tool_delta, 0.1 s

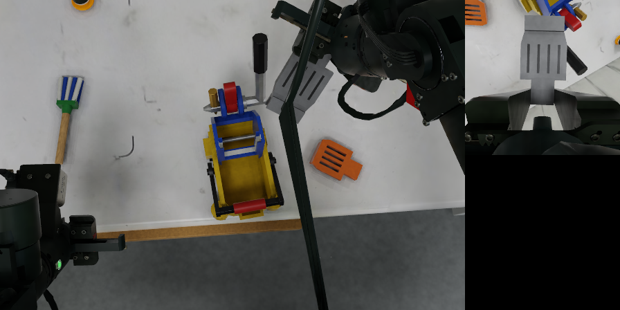R 104 483 242, -19 89 42, -89 -33 31, 28. L -212 609 53, -1 91 42, -100 0 -2, 26. Camera 759, 0 97 24, 100 0 0

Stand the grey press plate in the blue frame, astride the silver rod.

R501549494496475469472 L500500500500500500501
